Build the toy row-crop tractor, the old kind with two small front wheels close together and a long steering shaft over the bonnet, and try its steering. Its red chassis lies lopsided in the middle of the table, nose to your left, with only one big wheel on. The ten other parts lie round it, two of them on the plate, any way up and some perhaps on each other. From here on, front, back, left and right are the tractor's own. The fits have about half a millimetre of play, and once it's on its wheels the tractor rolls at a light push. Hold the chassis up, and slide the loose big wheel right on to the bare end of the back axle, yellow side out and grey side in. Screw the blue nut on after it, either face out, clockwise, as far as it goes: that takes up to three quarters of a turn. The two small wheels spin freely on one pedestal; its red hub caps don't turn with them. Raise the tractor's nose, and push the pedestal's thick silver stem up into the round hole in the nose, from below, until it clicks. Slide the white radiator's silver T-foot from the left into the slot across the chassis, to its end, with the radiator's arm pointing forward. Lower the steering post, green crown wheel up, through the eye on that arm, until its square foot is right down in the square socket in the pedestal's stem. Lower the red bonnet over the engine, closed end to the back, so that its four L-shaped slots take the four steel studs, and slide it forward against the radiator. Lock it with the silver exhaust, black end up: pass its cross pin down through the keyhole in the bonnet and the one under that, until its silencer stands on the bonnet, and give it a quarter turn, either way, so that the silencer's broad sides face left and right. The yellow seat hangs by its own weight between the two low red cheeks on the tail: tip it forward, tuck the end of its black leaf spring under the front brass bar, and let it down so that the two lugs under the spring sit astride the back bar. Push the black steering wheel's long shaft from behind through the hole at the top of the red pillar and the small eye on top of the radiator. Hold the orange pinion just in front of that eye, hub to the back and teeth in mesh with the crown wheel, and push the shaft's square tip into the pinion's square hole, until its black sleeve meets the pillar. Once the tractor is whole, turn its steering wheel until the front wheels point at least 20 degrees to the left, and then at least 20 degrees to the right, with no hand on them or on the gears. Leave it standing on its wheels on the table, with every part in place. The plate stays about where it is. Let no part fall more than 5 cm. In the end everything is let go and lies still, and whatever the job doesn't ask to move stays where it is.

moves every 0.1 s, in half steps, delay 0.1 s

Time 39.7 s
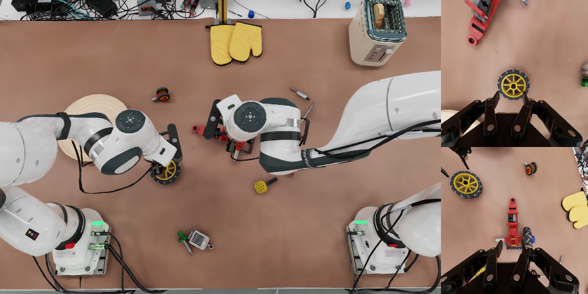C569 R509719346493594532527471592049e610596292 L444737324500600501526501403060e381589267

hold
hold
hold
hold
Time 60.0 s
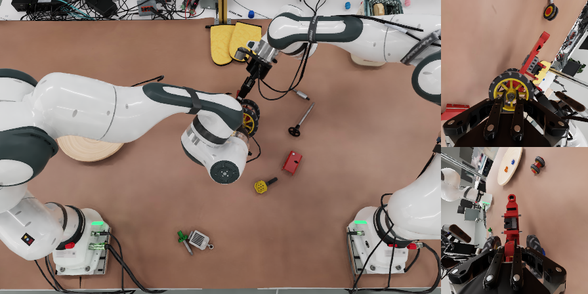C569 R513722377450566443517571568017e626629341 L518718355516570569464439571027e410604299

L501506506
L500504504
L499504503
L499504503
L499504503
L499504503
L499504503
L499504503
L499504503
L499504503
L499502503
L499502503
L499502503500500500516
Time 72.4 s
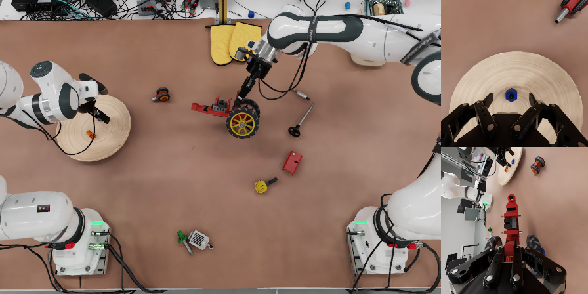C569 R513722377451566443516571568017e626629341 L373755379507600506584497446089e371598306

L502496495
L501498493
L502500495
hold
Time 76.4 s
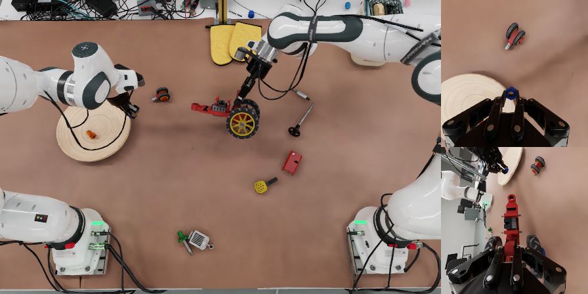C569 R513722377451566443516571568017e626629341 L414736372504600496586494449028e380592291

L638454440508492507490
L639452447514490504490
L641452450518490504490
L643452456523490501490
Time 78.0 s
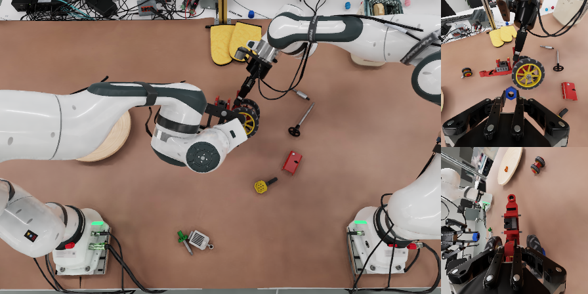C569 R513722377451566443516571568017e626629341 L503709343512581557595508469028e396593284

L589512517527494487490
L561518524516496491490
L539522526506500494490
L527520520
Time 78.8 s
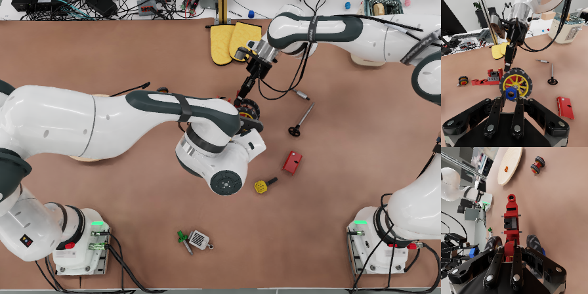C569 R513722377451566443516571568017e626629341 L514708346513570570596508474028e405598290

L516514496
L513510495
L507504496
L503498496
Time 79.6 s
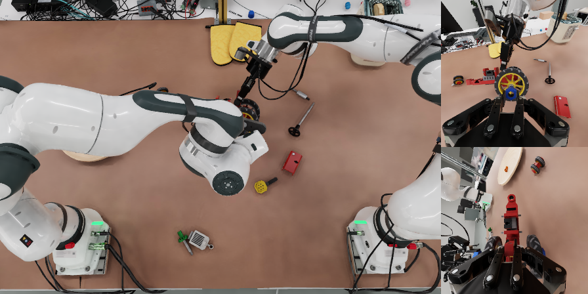C569 R513722377451566443516571568017e626629341 L516711346515571569596506473028e407600292

L495496503
L495496503
L494496501
L496496500
L496496500
L496496500
L496496500
L497496499
L496496497
L496496497
L496498500
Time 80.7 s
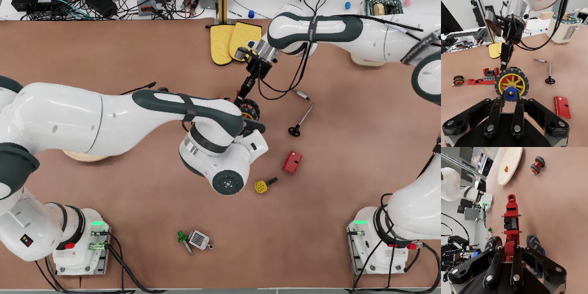C569 R513722377451566443516571568017e626629341 L516710346515571569596506473028e407600292

L496500500
L496500500
L497502499
hold
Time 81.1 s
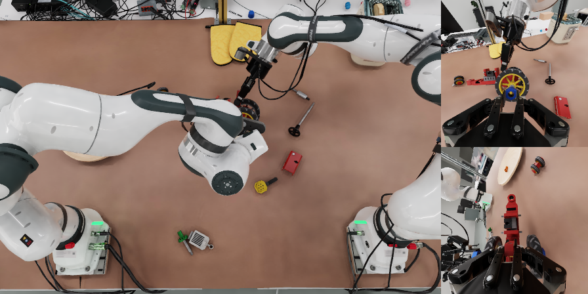C569 R513722377451566443516571568017e626629341 L516710346515571569596506473028e406599292

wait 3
L500504504
L500510509
L504512511
L505514513501500497490
L508514510
L507514508
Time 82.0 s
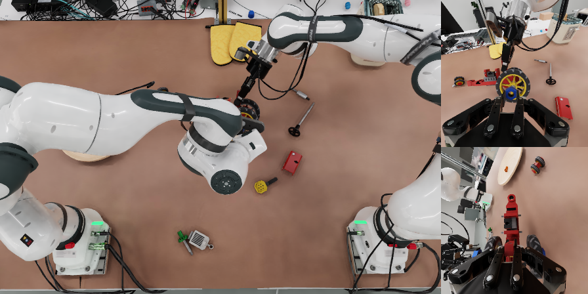C569 R513722377451566443516571568017e626629341 L516710347515570570596507473028e406599292

L506514503
L508514502
L508512502
L508512502
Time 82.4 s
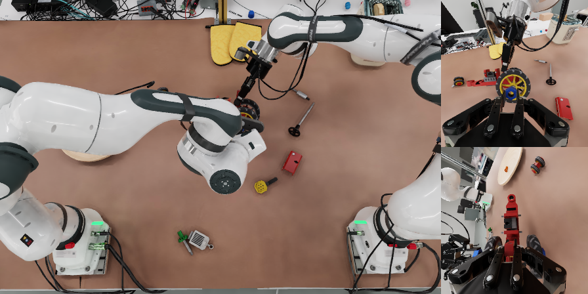C569 R513722377451566443516571568017e626629341 L515710347515570570596506473028e406599292

L508512502
L507512501
L507512501
L509508500
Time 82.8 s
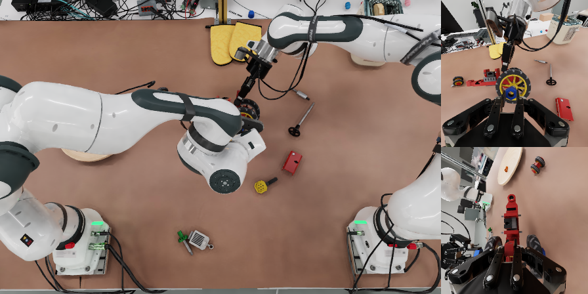C569 R513722377451566443516571568017e626629341 L515711348515570570596506473028e406600293

L509504500
L509498500
L507496501
L503496501
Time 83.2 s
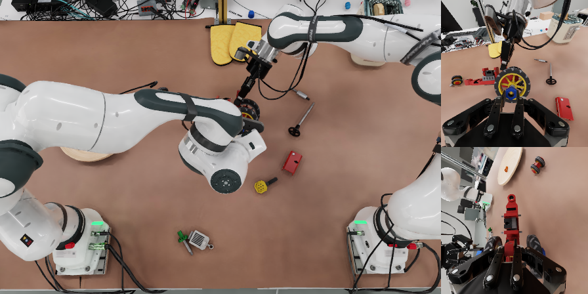C569 R513722377451566443516571568017e626629341 L516713347516571569596505473028e407600294

hold
hold
hold
L498498501
L501498502
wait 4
L499502503
L499504503
L498504505
L500506504
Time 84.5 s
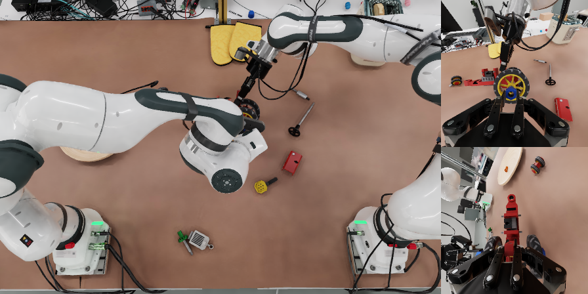C569 R513722377451566443516571568017e626629341 L517712348516570569596505473028e407600294

L501504506
L501504506
L500504504
L500506504
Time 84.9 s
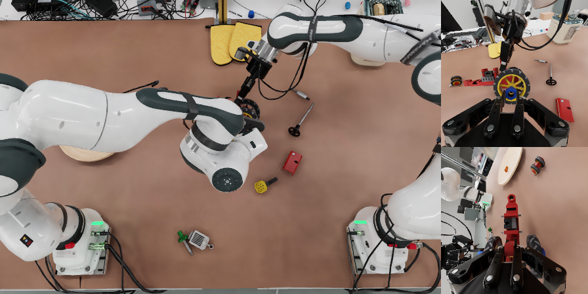C569 R513722377451566443516571568017e626629341 L517713348515571569596505473028e408601294

L500506504
L500506504
L502504504
L502504504
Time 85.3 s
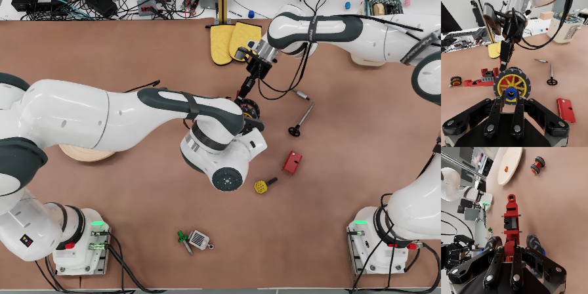C569 R513722377451566443517571568017e626629341 L517714349515570569596506473028e408601295

L502502504
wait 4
L501502502
L502504504
L501506506
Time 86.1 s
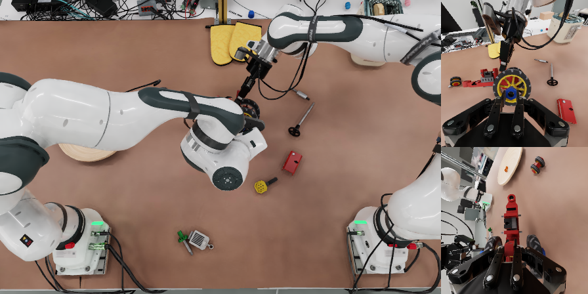C569 R513722377451566443517571568017e626629341 L517714350515570570596506473028e408601295

L501508506
L503508505
L503508505
L502506504
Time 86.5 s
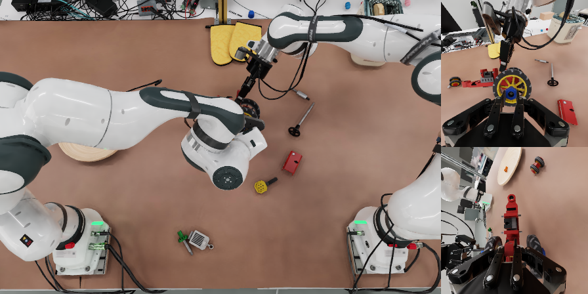C569 R513723377451566443517571568017e626629341 L517715350515570570596506473028e409602296

L502506504
R498498496 L502504504
R498498496 L502504504
R498498496 L502504504
R498498496 L502504504
R498498496 L502504504
R498498496 L500504504
R498498496 L500504504
R498498496 L499504503
R497498495 L501504502
R497498495
R497498495
R497498495
R497498495
R497498495
R497498495
R498498496
R498498496
R498498496
R498498496 L499502503500504504490
R498498496 L501502502500508509490
L501502502504524525490
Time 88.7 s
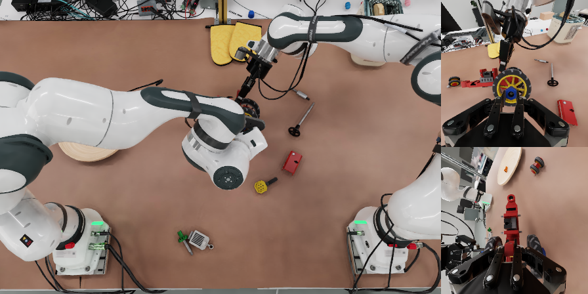C569 R513723378451566444517571569017e626629341 L517715351515570570596506473028e409602296

L500500500508538539490
L499500503512554555490
L499500503514566568490
L497500504516572575490
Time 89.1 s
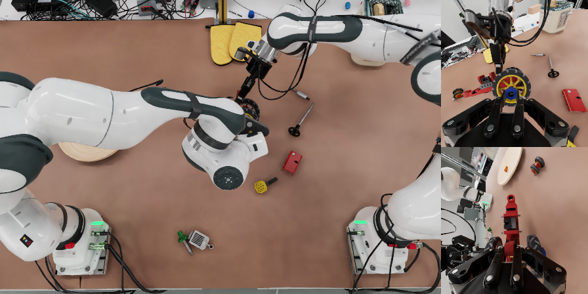C569 R513723377451566443516571569017e626629341 L517715350515570569586525455028e409602296

L497500504518576579490
L498500505519578581490
L498500505519578581490
L498498505519578581490
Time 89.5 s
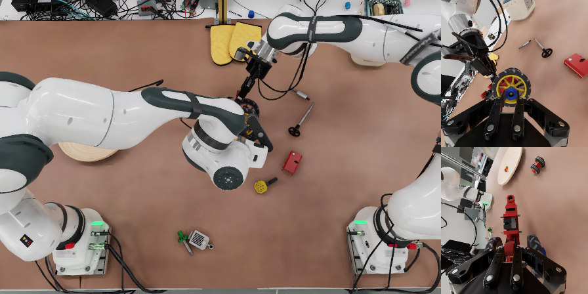C569 R513723377451566443516571569017e626629341 L517716351515570569547557432028e409602296

L498498505519578581490
L498498505519578581490
L498498505519578581490
L498498505517578582490
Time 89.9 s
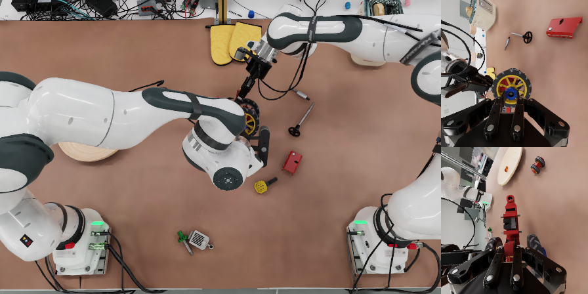C569 R513723377451566443516571569017e626629341 L517715351515570570490572431028e409602296

L497500504517578582490
L498500505516578580490
L500500504516578580490
L498502505516578580490
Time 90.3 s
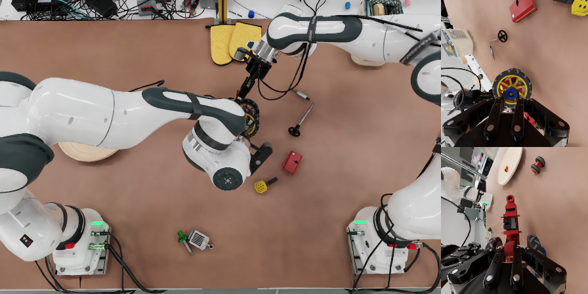C569 R513723377451566443516571568017e626629341 L517715352515569570437562453028e409602297

L499502503516578580490
L499502503516578580490
L499502503516578580490
L499504503514572576490
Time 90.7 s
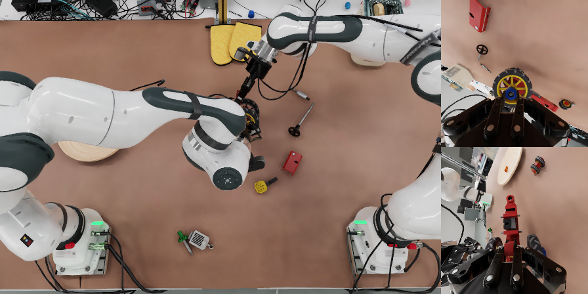C569 R513722377451566443517571568017e626629341 L518715352516569571406532490028e409603297

L499504503513568570490
L498504501510552556490
L496504502507540542490
L496504500503524526490
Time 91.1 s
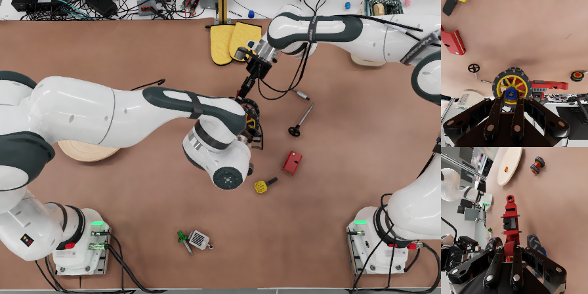C569 R513722377450566443517571568017e626629341 L518715352516569571403499522028e410603297

L496502500501514515490
L496502500500508509490
L496502500499506507490
L494502501499504507490
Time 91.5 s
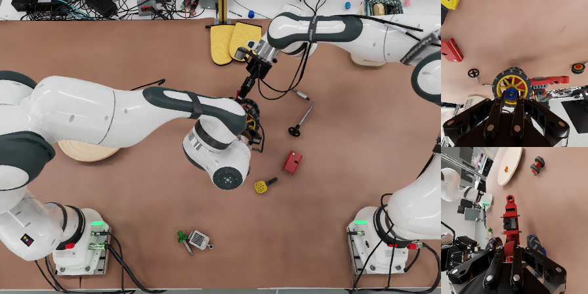C569 R513722377451566443517571568017e626629341 L518715352516569571404492529028e410603297

L494502501498504505490
L494502501498502505490
L494502501498502505490
L494502501498502505490
L494502501498502505490
L494502501498502505490
L494502501498502505490
L494504501498502505490
L497504499500506509490
L499504498500508513490
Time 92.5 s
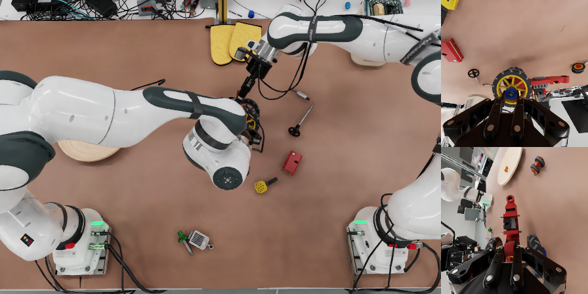C569 R513722377451566443517571568017e626629341 L518715352516569571405492529028e410603297

L502504499504520528490
L504506498506530540490
L502506499510544556490
L502506499511554567490
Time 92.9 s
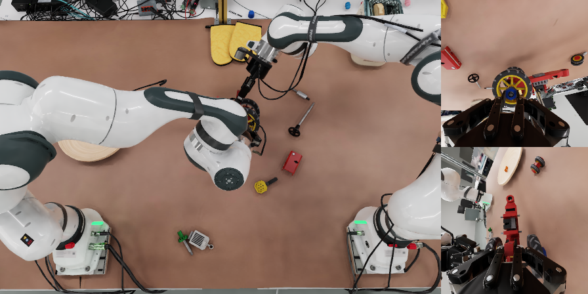C569 R513722377451566443517571568017e626629341 L519715352515568571410479539028e410603298

L499506498511562574490
L499506498511566578490
L498504496510562572490
L496504497507558567490
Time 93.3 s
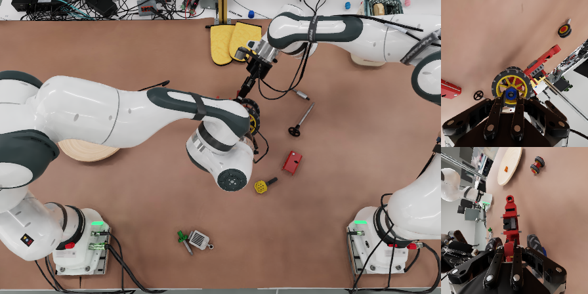C569 R513722377451566443517571568017e626629341 L519716352514568572440448560028e411604299

L496504497504544553490
L496504497502534542490
L496502497501520527490
L495502498498510517490
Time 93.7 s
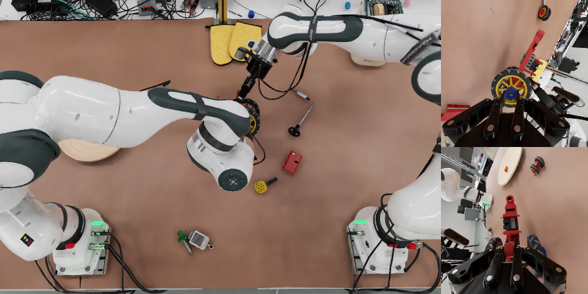C569 R513722377451566443517571568017e626629341 L520716352514568572469434568028e411604299

L495502498497504511490
L495502498498502508490
L495502498497500506490
L495502498497500506490
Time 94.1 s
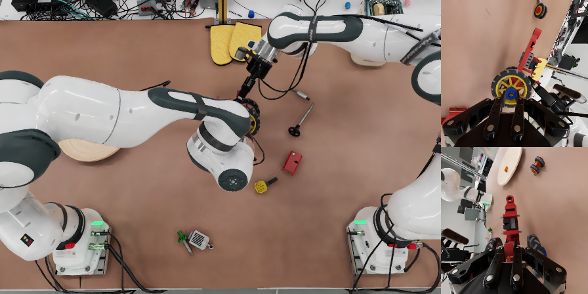C569 R513722377451566443517571568017e626629341 L520716352514568572473432569028e411604299

L495502498497500506490
L495502498497500506490
L495502498497500506490
L495502498497500506490
L495502498497500506490
L495502498497500506490
L495502498497500506490
L495502498497500506516
L495502498497500506516
L495502498497500506516
L495502498497500506510
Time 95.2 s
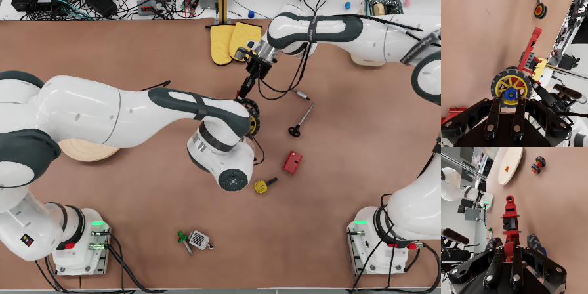C569 R512722376451565442516572568017e626629341 L520716353513568572473432569039e411605299

R510512515 L493496492498500505500
R517516523 L495492487
R516514521 L493490488
R511510517 L494492489
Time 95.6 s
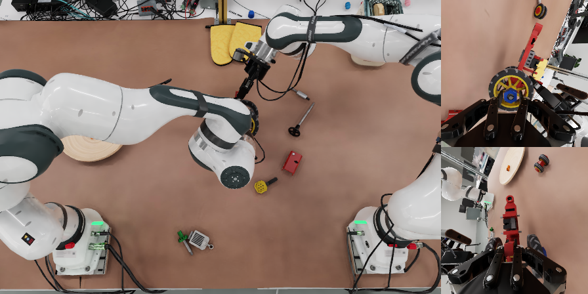C569 R512722375451565442516572567017e626629341 L520717353512569571475433570044e412606301

R505504513 L494492497
R501502506 L493492499
L494492501
L494492501
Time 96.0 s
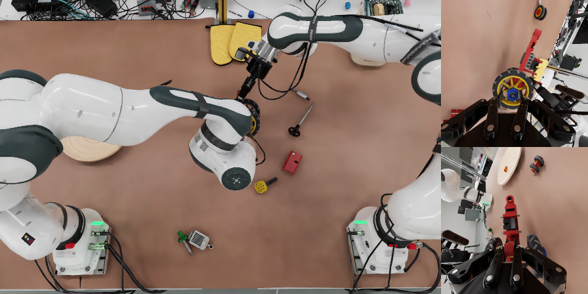C569 R513723377451566443517572568017e626629341 L520717352511570571475433570044e412605301

L494492501
L494492501
L494494501
L494496501
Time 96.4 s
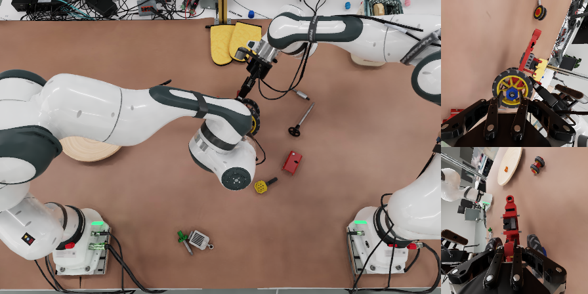C569 R513723377450566443516571568017e626629341 L520716352512569571475433570044e411605300

L493500499
L495502498
L496502500
hold
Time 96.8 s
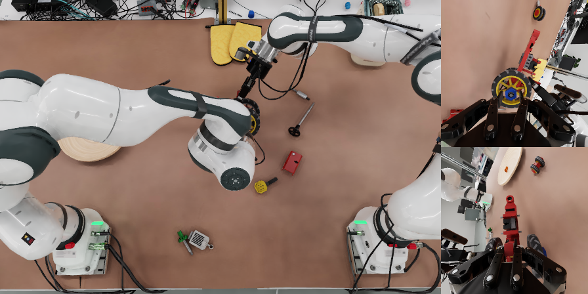C569 R513723377450566443516571568017e626629341 L519716352511569571475432569044e411605300

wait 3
L504502498
L504502498
L504502498
L504502498
L504502498
L503496494
L503490489
L501482481498496492500
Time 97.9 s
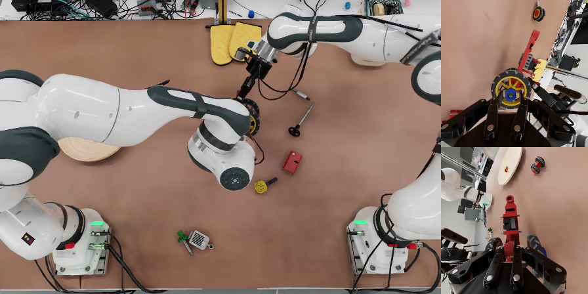C569 R513723377450566443516571568017e626629341 L519716352511569571475432569044e411604299

L499474473500488487500
L496474472496470468500
L495476473494452451500
L494484481490434432500
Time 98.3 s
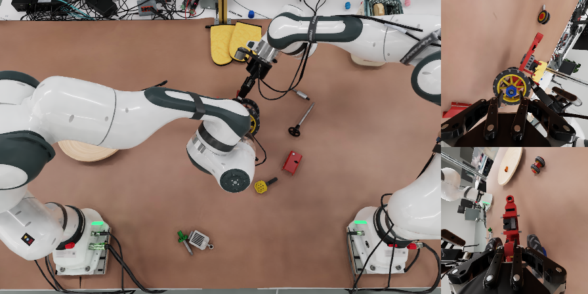C569 R513723377450566443516571568017e626629341 L519713350512569571463437568044e410603298

L493492488488420420500
L494498494486414412500
L495500496485410410500
L496500500484410408500
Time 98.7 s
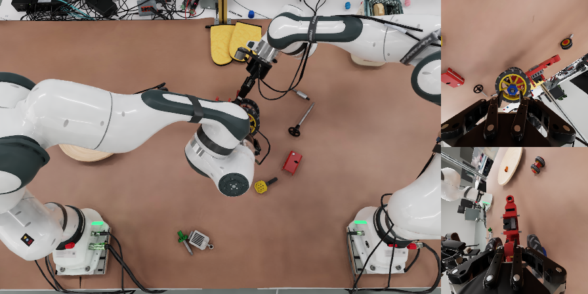C569 R513723377450566443516571568017e626629341 L519712348512569571418467547044e409602296

L497498499486408407500
L498498501486408407500
L497496499486408407500
L497496499486408407500
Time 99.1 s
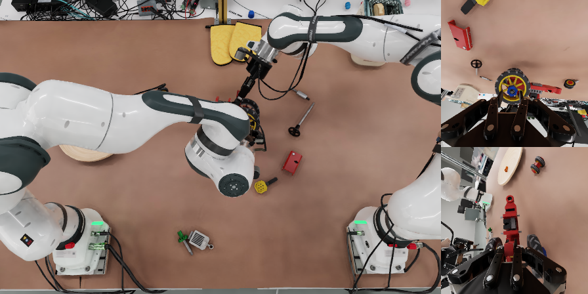C569 R513723377450566443516571568017e626629341 L518712348512570571401515502044e409602296

L500494500486408407500
L500496500486408407500
L500496500486408407500
L501496502486408407500
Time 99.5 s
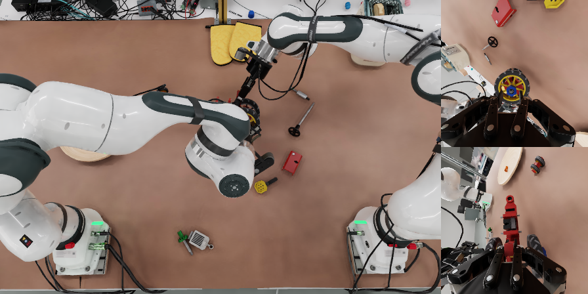C569 R513723377451566443516571568017e626629341 L518712347512569571430557456044e410602295

L501496502486408407500
L503496501487414414500
L503496501488422420500
L504496500491438439500
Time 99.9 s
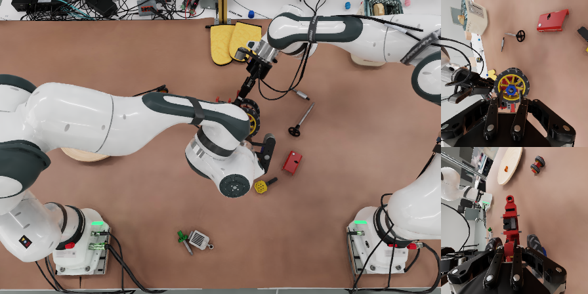C569 R513723377451566443516571568017e626629341 L518712347512569571489572432044e410602294

L504496500493454454500
L504496500496472472500
L505496502499484485500
L505498502500492491500
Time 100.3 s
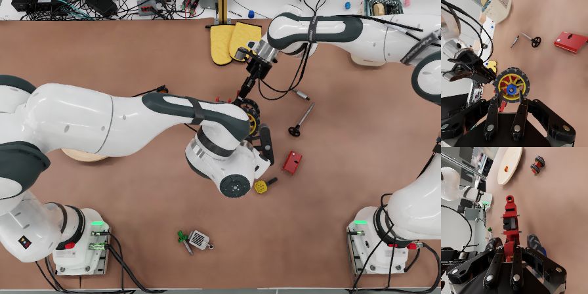C569 R513723377451566443516571568017e626629341 L517712347511569571521568430044e410602294

L505498502500496496500
L507498501
L507498501
L507498501
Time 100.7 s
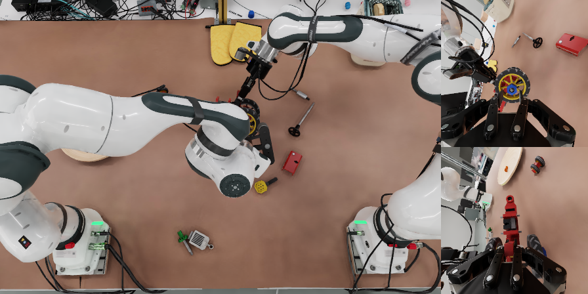C569 R513723377451566443516571568017e626629341 L517712348511569571523568430044e410602294

L504500500
hold
hold
L502498495
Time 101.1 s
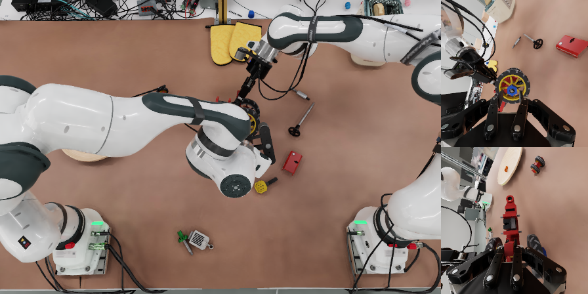C569 R513723377451566443516571568017e626629341 L518712347512569571525568430044e410602294

L501494490502500499500
L499500494501498497500
L498506501503496496500
L498518517
L499530532
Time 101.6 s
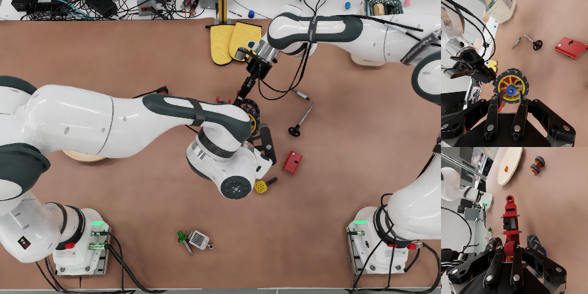C569 R513723377451566443516571568017e626629341 L518712347512569571527567431044e410602293

L505532534
L510536531503504501500
L518532520502506499500
L521526514502506499500
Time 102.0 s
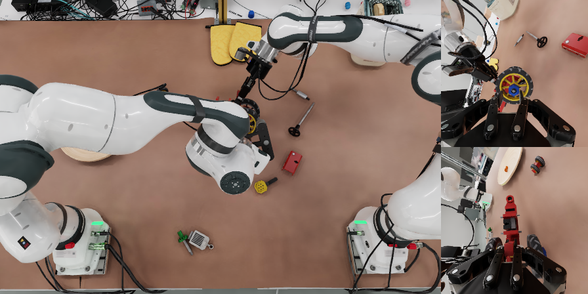C569 R513723377451566443516571568017e626629341 L517714351510569572528568432044e411602294

L521520509
L520516507
L517514507
L517514507
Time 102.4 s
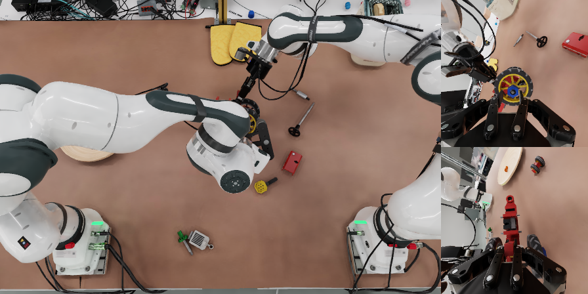C569 R513723377451566443516571568017e626629341 L517715351511568572527568432044e411603295

L515516506
L511514503
L507508501
hold
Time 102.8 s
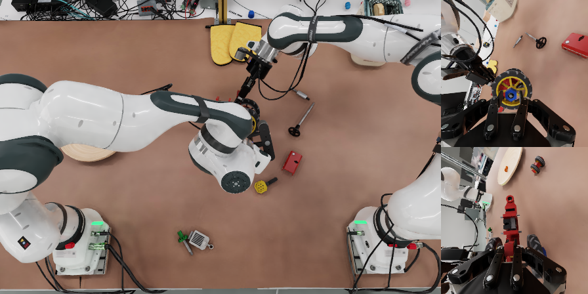C569 R513723377451566443516571568017e626629341 L519717352512568572526568432044e413604297

L500496500
L497494499
L497494499
L495496498
